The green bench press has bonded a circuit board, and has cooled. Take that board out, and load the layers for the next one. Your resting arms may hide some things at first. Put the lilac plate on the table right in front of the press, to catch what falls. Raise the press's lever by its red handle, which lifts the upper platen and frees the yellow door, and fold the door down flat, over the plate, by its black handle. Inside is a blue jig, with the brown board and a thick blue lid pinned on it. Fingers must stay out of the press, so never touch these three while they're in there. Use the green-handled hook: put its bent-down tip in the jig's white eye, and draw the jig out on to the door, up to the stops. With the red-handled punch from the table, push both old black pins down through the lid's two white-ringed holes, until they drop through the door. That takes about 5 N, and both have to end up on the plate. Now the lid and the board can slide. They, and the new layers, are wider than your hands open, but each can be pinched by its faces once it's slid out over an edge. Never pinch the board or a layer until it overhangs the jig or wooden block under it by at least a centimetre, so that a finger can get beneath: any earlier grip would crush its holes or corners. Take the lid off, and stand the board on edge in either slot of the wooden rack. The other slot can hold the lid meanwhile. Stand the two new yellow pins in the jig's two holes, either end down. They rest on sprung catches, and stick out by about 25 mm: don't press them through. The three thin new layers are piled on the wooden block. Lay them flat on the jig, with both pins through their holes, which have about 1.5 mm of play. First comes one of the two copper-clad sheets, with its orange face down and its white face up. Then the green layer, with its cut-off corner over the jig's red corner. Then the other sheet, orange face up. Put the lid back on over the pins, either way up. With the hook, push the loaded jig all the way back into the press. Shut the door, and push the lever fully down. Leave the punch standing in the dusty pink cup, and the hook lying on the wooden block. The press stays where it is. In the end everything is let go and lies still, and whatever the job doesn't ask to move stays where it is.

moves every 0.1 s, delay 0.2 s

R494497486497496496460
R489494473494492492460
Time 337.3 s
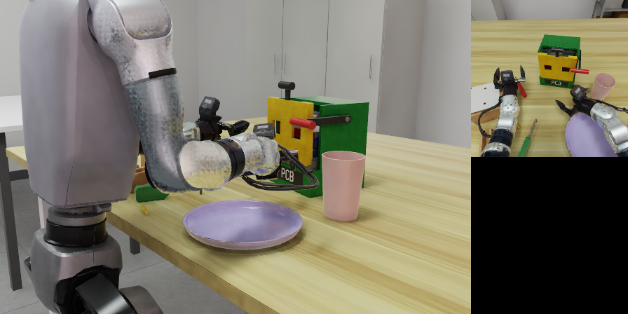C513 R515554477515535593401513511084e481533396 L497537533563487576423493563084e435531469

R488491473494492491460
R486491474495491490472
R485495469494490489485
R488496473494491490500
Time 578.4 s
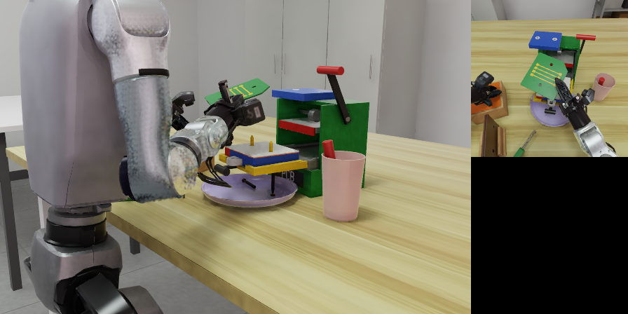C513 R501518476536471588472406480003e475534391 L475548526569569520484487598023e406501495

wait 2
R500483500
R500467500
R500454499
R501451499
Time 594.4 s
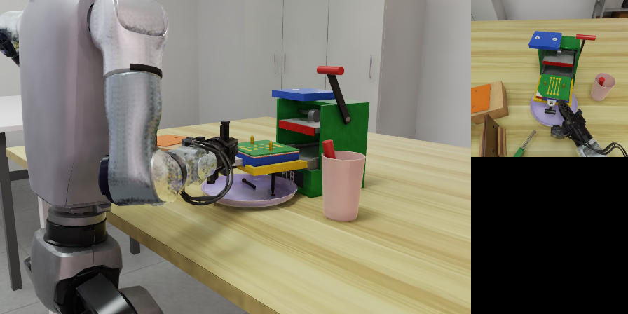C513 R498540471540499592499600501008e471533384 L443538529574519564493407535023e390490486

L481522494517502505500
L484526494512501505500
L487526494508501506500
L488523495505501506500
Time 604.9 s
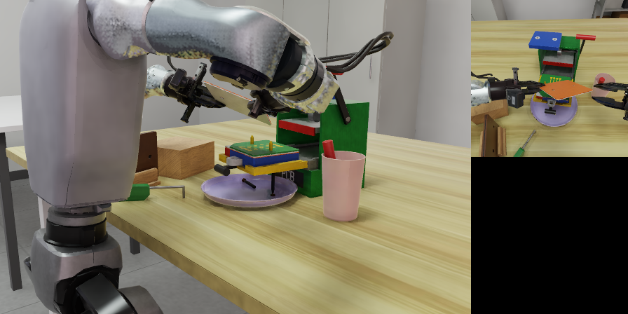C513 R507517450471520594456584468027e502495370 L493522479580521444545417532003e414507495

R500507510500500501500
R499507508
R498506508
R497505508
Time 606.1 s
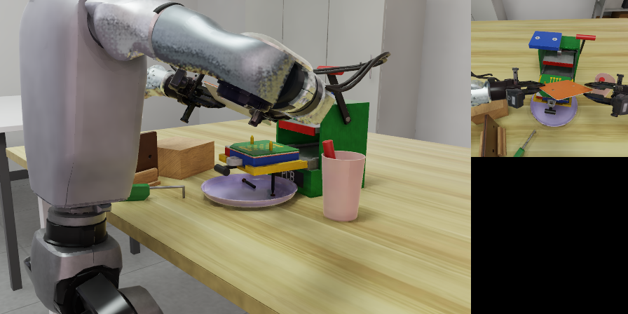C513 R507521456471520594454583468020e504501374 L493522479580521444545417532003e414507495

R498501501500499500493
R499501500500499500495
hold
hold
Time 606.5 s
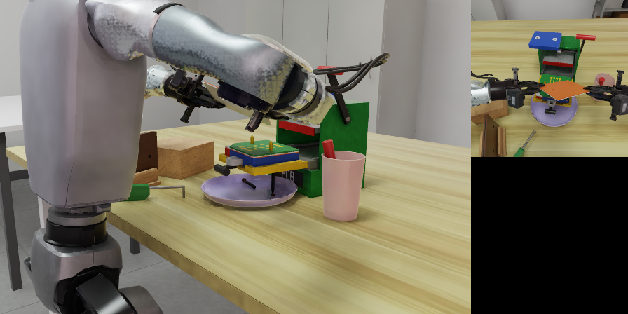C513 R507521456470519593454583468003e504501374 L493522479580522444545417532003e414507495

hold
R499500500500500500504
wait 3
L500500500500500500521
L500500501500500500521
L495499503500501501513
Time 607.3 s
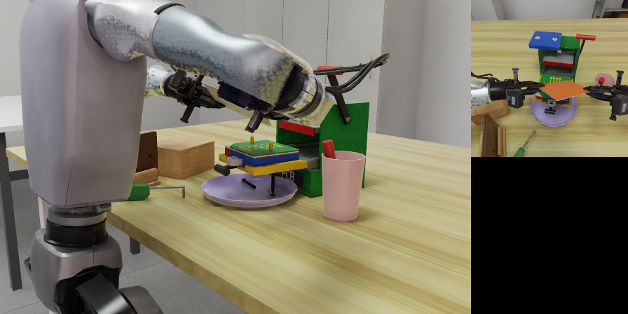C513 R506521456470519593455583468003e504501374 L493522479580521444545417532007e414507495

L491499506
L481496513
L473494520
L476494517
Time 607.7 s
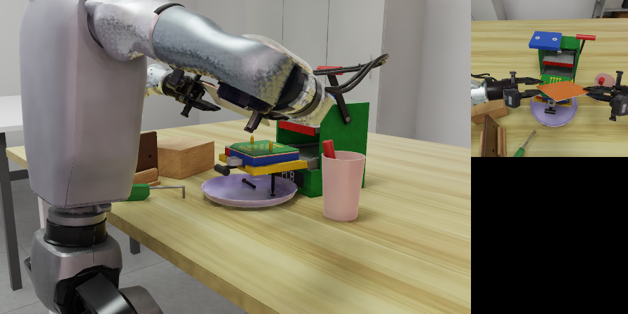C513 R506521456470519593455583468003e504501374 L491521481580521444545417532023e413506495

R502503505501506495500 L487496508
R503507510502512490500 L496499502
R503508513503516486500 L498501501
R504507515504517484500 L499502502
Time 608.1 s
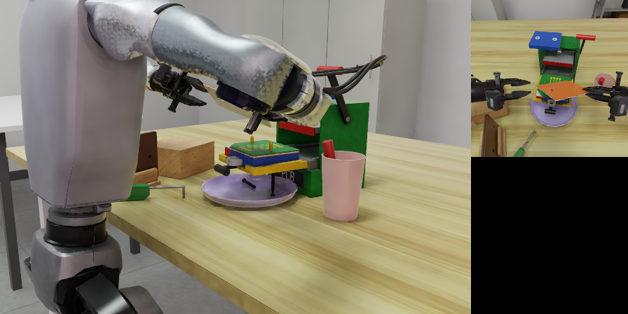C513 R506522457474520594455584470003e503502374 L484519485580521443545417532023e410503495

R504507515505517484500 L499502502
R504507515505518483500 L499502502
R503508514504518484500
R503508514504518484500
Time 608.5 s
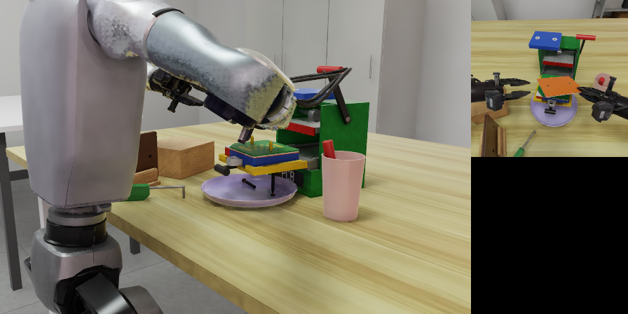C513 R507525462497518598464592482003e501506373 L484519485580521444545417532023e410503495

R503508513504517483500
R503508512503517483500
R502508512503517483500
R501508512503517484500
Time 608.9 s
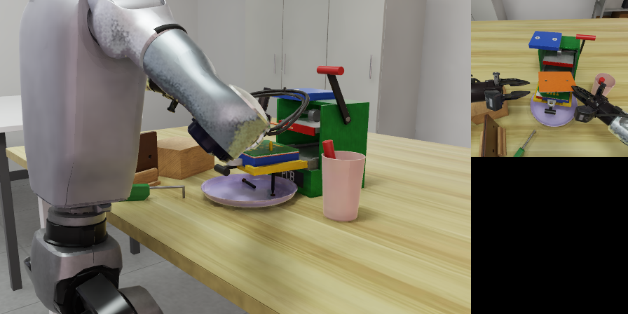C513 R509529467521512597478597493003e497516377 L484519485580522444545417532023e410503495

R501506507502512488500
R500506503501507492500
R499506502501503495500
R496507503501502496500
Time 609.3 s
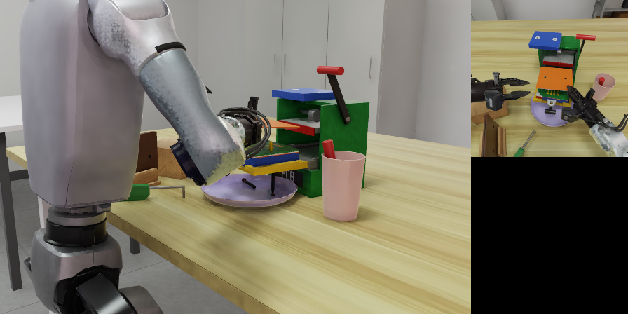C513 R510532470540505592492600498003e492525384 L484519485580522444545417532023e410503495

R495507503501501496500
R495506503501501497500
R496506504501501497500
R495505504502501497500
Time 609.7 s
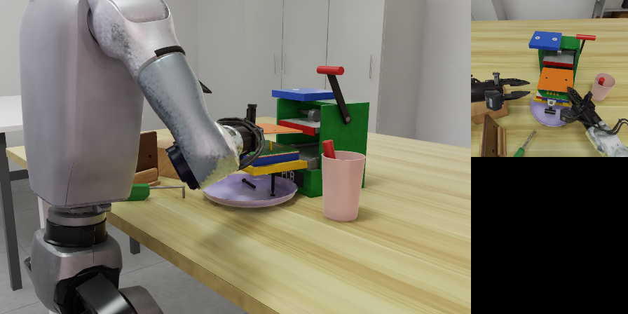C513 R510535471543503590496600498003e490526385 L484519485580522444545417532023e410503495

R495503503
R495500502
R494498502
R494497502
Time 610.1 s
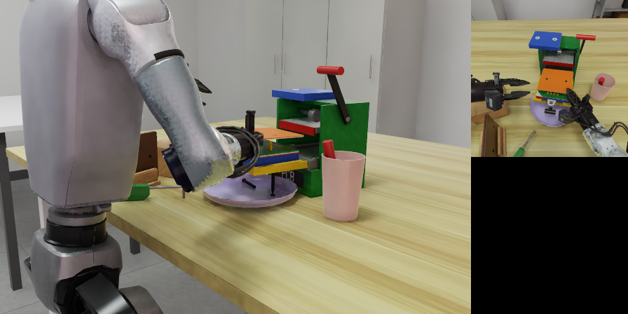C513 R511537471546502589498600499003e489528387 L484519485580522444545417532023e410503495

R494497502
R494497503
R494497502
R496498501
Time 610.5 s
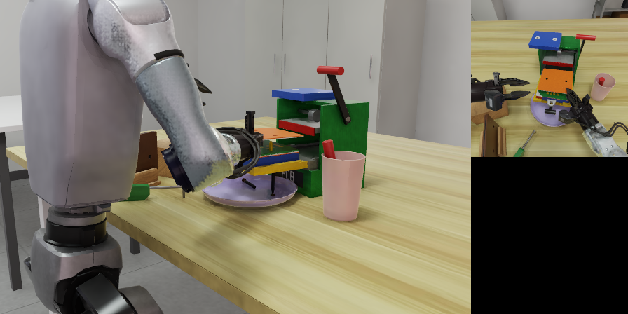C513 R510537471546501589499600499003e489528387 L484519485580522444545417532023e410503495

R498498501
hold
hold
hold
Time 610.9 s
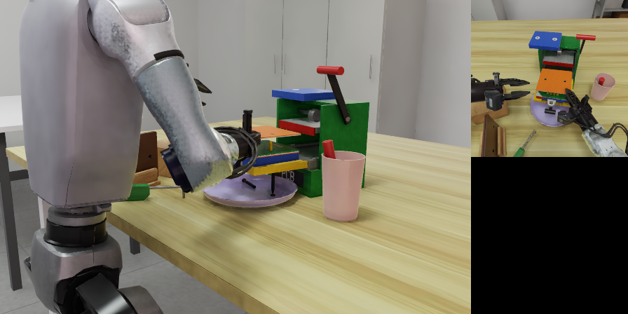C513 R509537471545501589499600500003e489528387 L484519485580522444545417532023e410503495

R499503501500500499500
R498505501501501498500
R499507500
R500508499500501498500
R500508499
R500508499
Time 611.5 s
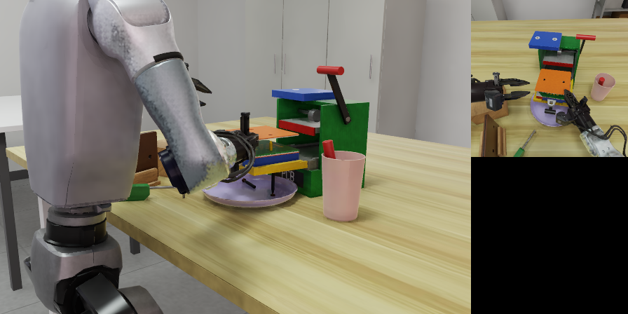C513 R509538472545498589501600501003e488529388 L484519485580522444545417532023e410503495

R500507500
R500507500
R500508501
R500508501
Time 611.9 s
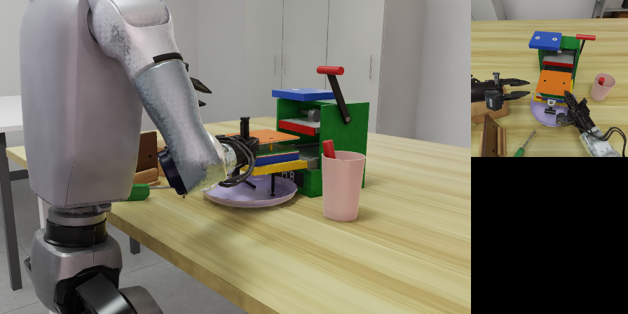C513 R509540472546498589502600501003e487529388 L484519485580522444545417532023e410503495

R500507500
R501504500
R501503500
R501503500
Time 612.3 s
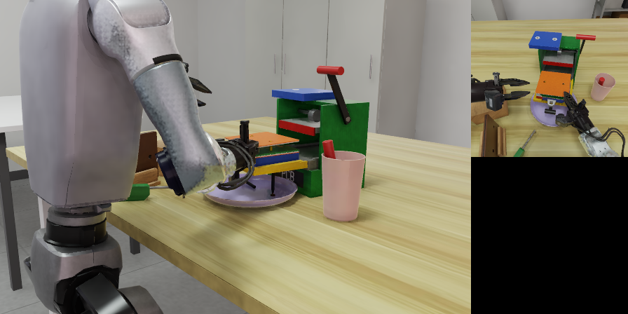C513 R509541472546498589503600501003e487529388 L484519485580522444545417532023e410503495

R500503500
R500502500
R501502500
R501502499
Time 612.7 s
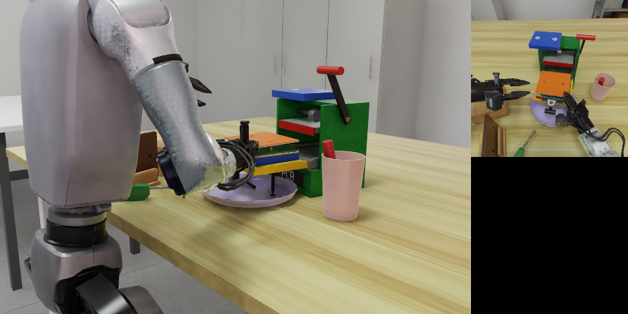C513 R509541472545497589502600502003e487529389 L484519485580522444545417532023e410503495

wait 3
R499500498500500500514 L508500508504493498511
R499499497500500500507 L517501517508487495511
R496501492 L522501523512483494505
R493503487 L524499525512482494500
R490502481 L524499525512482494500
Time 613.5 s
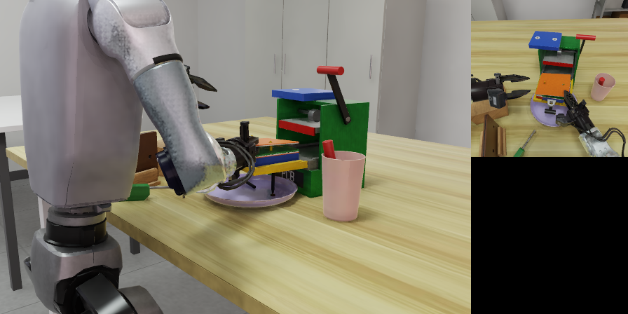C513 R508540472545497589502600503009e487529388 L487520489585522453540414532033e409504495

R488499479 L525499526512482493500
R487498472499501500500 L523499525512483494500
R486497467497501502500 L521498523512484494500
R489495472 L516497518510488495500
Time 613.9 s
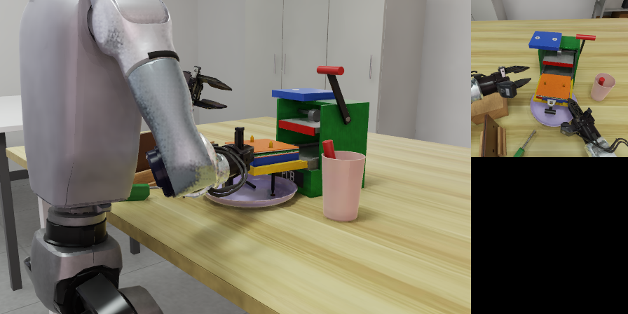C513 R506543464546501589500600499008e484528381 L495521497595521475528408528033e411506494

R491497472496501503500 L515497516509489495500
R493501468493502504500 L515496517509488495500
R493503464491503505500 L516497517509488495500
R494502464492503506500 L516497517509488495500
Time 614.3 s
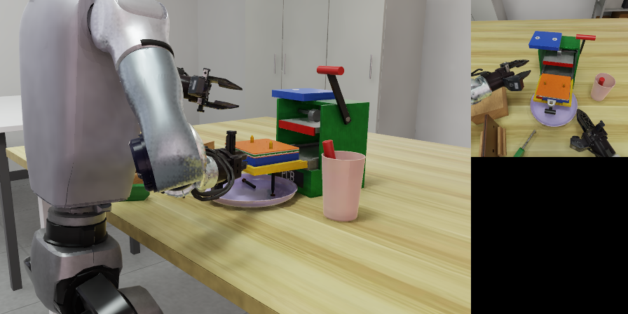C513 R502545453547509588496600492008e482523372 L501521504598517492519404522033e413509494

R495503463492504506500 L516498517509488496500
R495504464492504507500 L515499517509488496500
R495504464492504507500 L515499517510488496500
R495505464491504506500 L515499517510488496500
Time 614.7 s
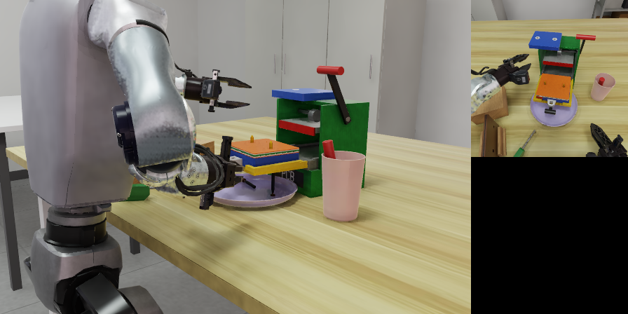C513 R500547439550525583488597479008e480514362 L507520510599512507511402516033e417512493

R495505465492503506500 L514498516509488496500
R497502477495502504500 L510498511507492497500
R497502481496502504500 L510498509506494498500
R496502483497502504500 L511497507505496498500
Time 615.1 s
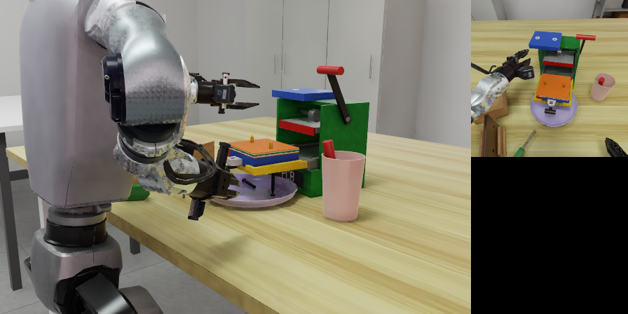C513 R499550426551538577480592468008e480504357 L511521515597507522505400509033e423514492

R496504482496502504500 L512497506504496498500
R497503485497501503500 L510497505504497499500
R497502488497501502500 L508497504504498499500
R496502489497501502500 L507497502504498499500
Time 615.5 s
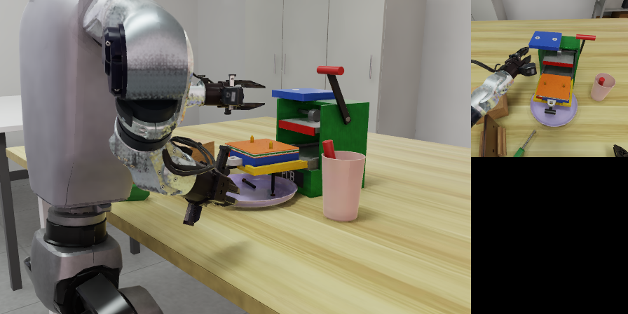C513 R499551419551544574475590464008e481499355 L515521518596504527503400505033e427515492

R496501490498501502500 L507497501503499499500
R497502490498501502500 L507496501503499498500
R497502490498501502500 L507495501503499498500
R497502491498501502500 L507496499503499499500
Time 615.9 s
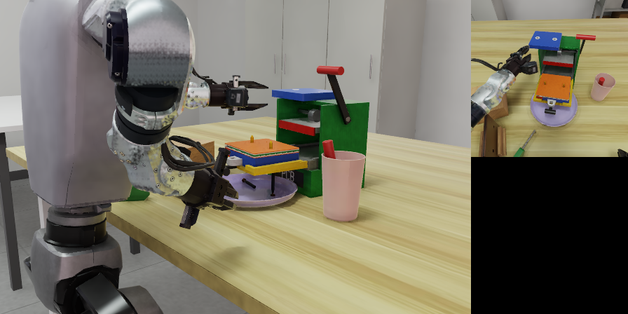C513 R498552416551547572473588461008e481496355 L516521520595504531503400503033e429515491

R497502493 L505496498
R497501497 L504496498
R497501498 L503495497
R497501498 L504495497
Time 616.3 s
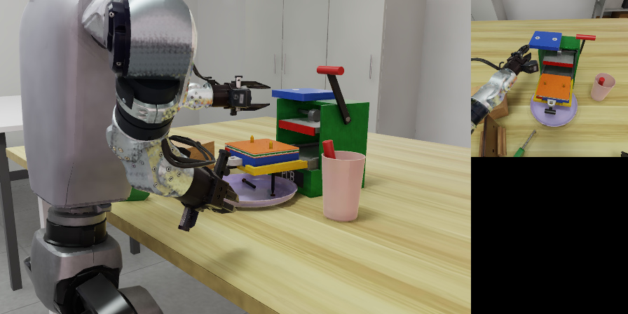C513 R498552414551549571472587460008e482495355 L517522521595503532502400503033e431515491

R497501498 L504495496
R497500498 L504495496
R498500499 L502496497
L502497498
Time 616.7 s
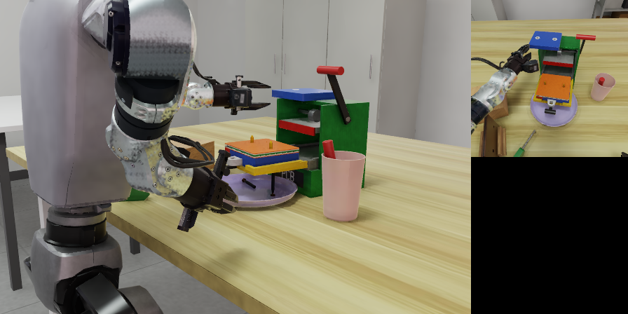C513 R498552414551550570471587460008e482495355 L518521521595503532502400502033e431515491

L501497498
hold
hold
hold
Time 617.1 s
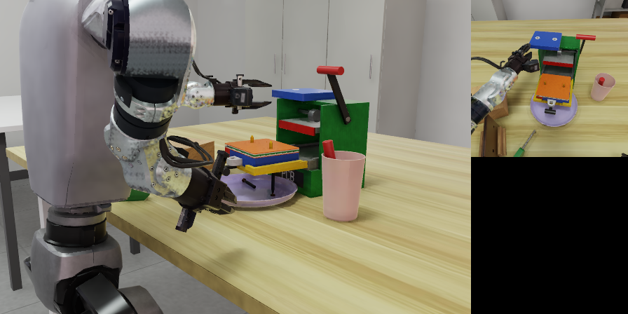C513 R497552413550550570471587459008e482495355 L518520520595502532501400501033e431515491

hold
L506501503
L511501504
L513501506
L508503504
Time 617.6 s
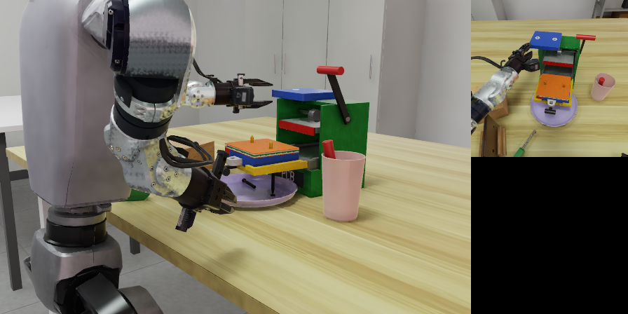C513 R497552413550550570471587460008e482495355 L520520520595501532501400501033e432515491

L506503503
L507502503
L508501502
L508501503
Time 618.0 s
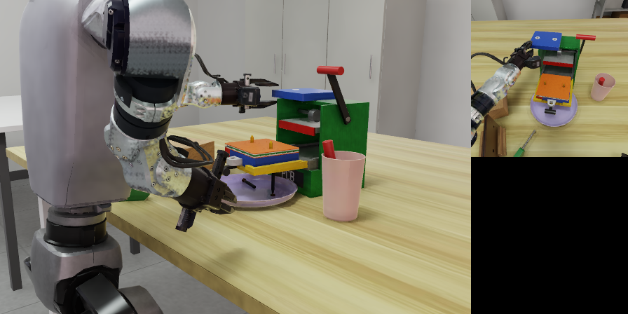C513 R497552413550550571471587459008e482495355 L523520522595502532501400500033e437513491

L508502503
L506501502
L503502501500501500466
L501501500500501500466
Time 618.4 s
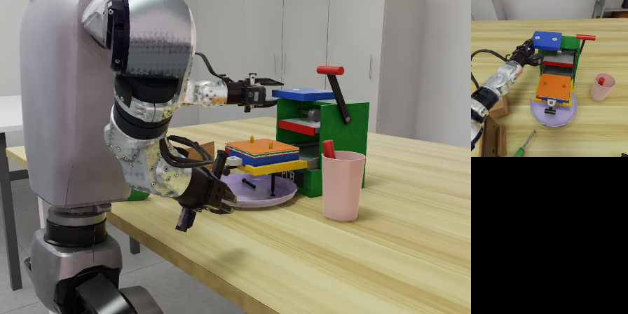C513 R497552413550550571471587459008e482495355 L526520523595501532501400500033e440512490

L501500499500501500481
L501500499499500500484
L501500498499500500484
L501500498500500500484
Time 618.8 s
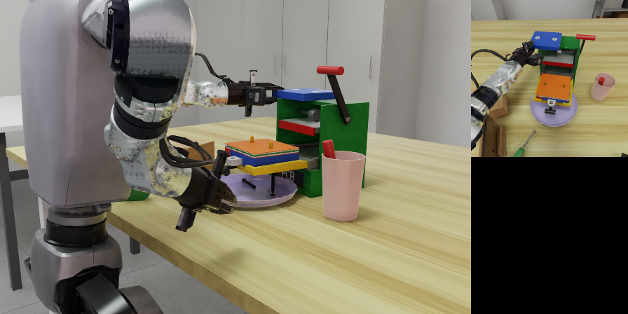C513 R497552413550550571471587459008e482495355 L526520523595501532501400500016e441512490

L501500498
hold
hold
hold
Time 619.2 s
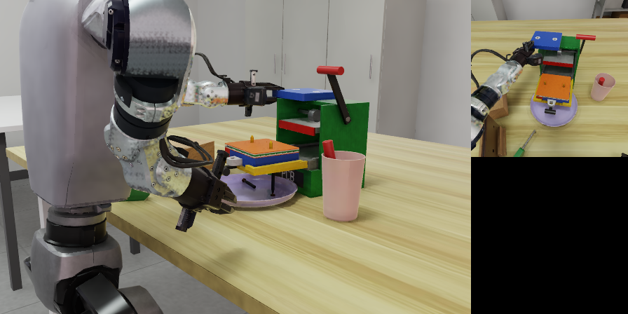C513 R497552413550550571471587459008e482495355 L526520523595501532501400500016e440512490

L498486499501500498490
L495473499503499495490
L488460498507497489490
L482453500510494484490
L476458491510494485490
L473464482508496489490
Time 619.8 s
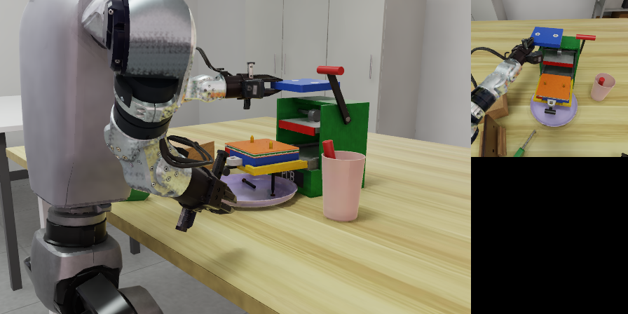C513 R497552413550550571471587459008e482495355 L524514521594495532497400496016e437512491

L472469478506497491490
L472474475504498494490
L472480473502498497490
L471484472
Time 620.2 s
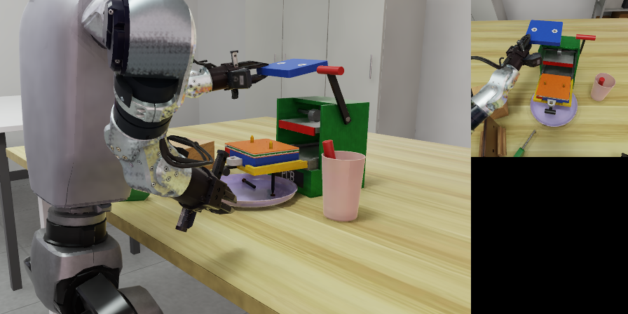C513 R497552413550550571471587459008e482495355 L515505514592484535488401489016e428515491

L473491471500499500490e479510492
L474500471499499502490
L475503472499499502490
L480510478499499502490
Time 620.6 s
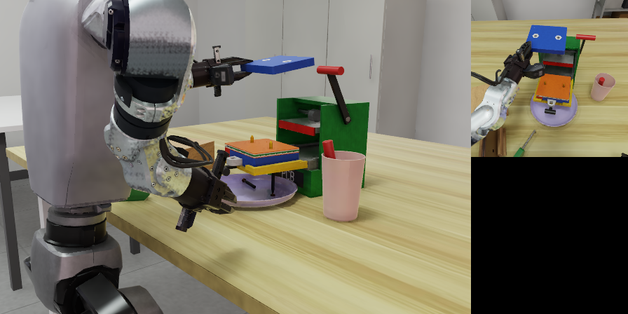C513 R497552413550550571471587459008e482495355 L506505503593488535490401491016e420518489

L486524481498501505490
L490531485497501506490
L494534488496502506490
L498532492497502505490
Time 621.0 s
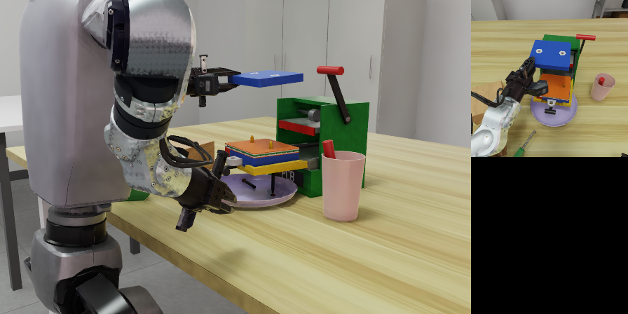C513 R497552413550550571471587459008e482495355 L500512495594496535497400495016e414521486

L499531495497501505490
L499527496497501504490
L499523498498501502490
L499518499
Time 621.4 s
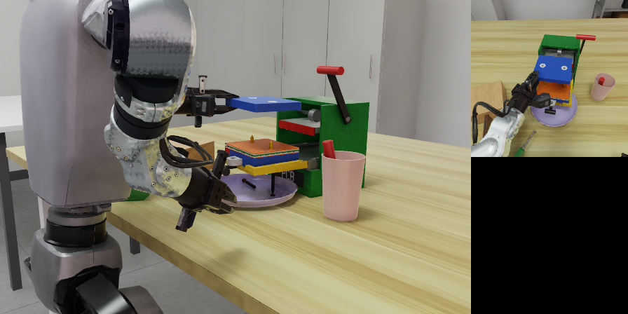C513 R497552413550550571471587459008e482495355 L499523492594504533504400500016e412523483

L499515499500500501490
L498512499
L498510500
L498509500499500500490
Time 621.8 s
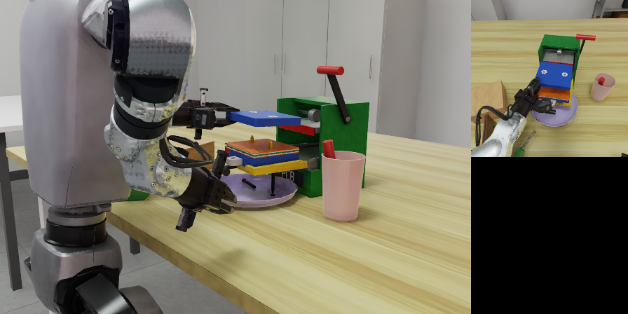C513 R497552413550550571471587459008e482495355 L500529492595507532506400502016e412524482

L498509500
L498509499
L498508500
L498505500
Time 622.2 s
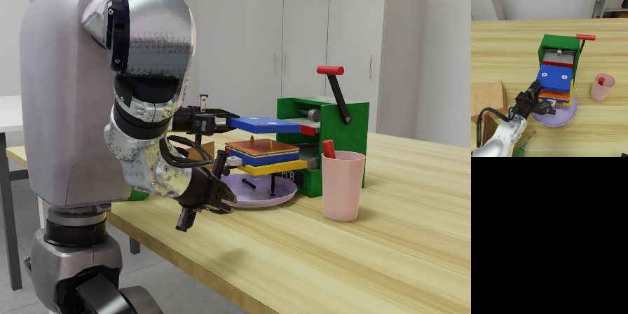C513 R497552413550550571471587459008e482495355 L500533491595507531507400502016e412525481

L498502500
hold
hold
hold
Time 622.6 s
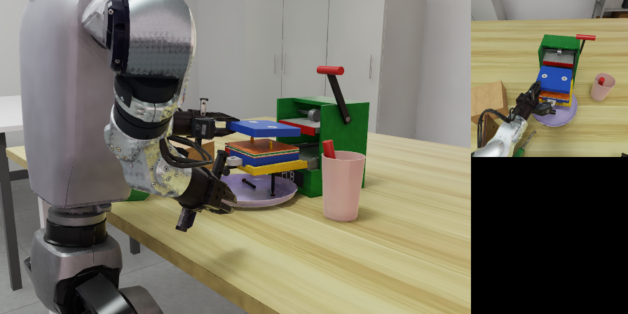C513 R497552413550550571471587459008e482495355 L500534492595508531507400503016e412525481

hold
hold
hold
hold
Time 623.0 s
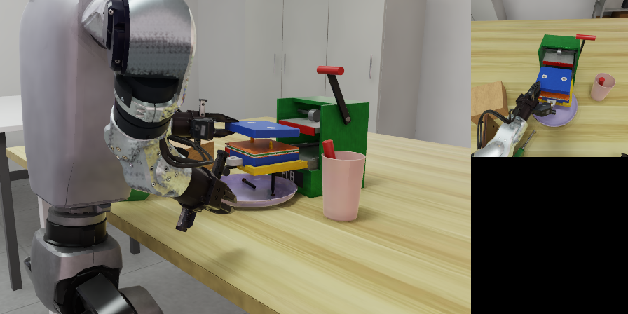C513 R497552413550550571471587459008e482495355 L499534491595508531507400503016e412525480

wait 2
L500503500
L499505501
L499507501
L499509501
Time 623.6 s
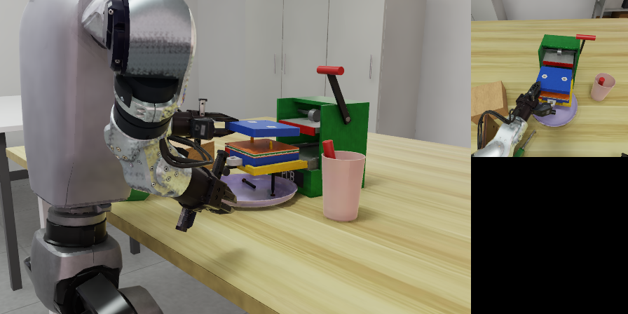C513 R497552413550550571471587459008e482495355 L499534491595507532506400502016e412525480

L500508501
L500509500
L500509500
L500509500
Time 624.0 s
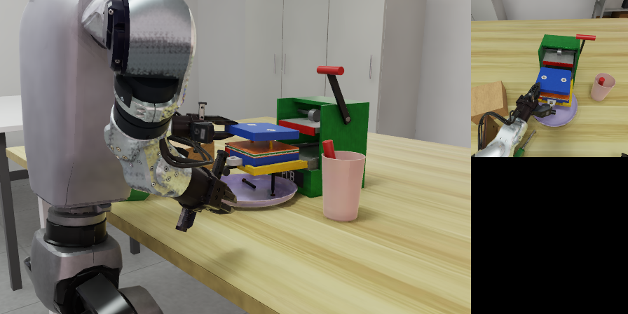C513 R497552413550550571471587459008e482495355 L499536492595506532506400502016e412526480

L500509500
L501509500
L500507500
L500505500
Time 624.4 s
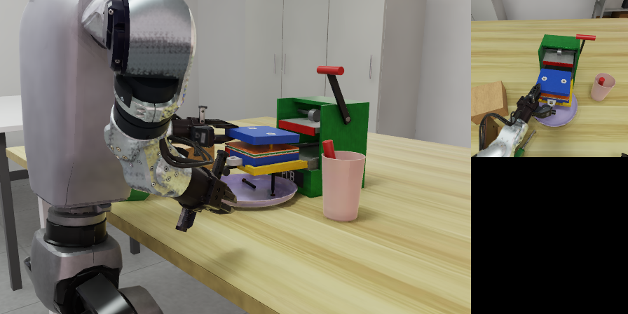C513 R497552413550550571471587459008e482495355 L499538492595506532506400502016e412526479

L500503500
L500503500
L500503500
L500503500
L500503500
L500502500
hold
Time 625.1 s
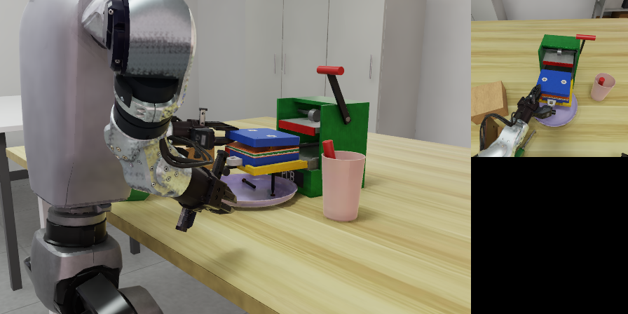C513 R497552413550550571471587459008e482495355 L499539491595506532506400502016e412526479

hold
hold
L499500500501500500514
L499499500501500500506
L495499499
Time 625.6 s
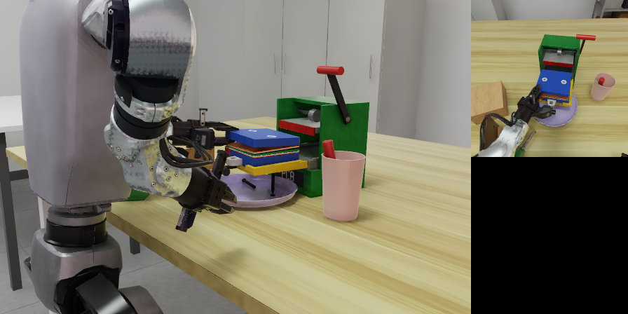C513 R497552413550550571471587459008e482495355 L499539491595506532506400502017e412526479

L491501498
L486500496
L484499495
L474497491498499500500
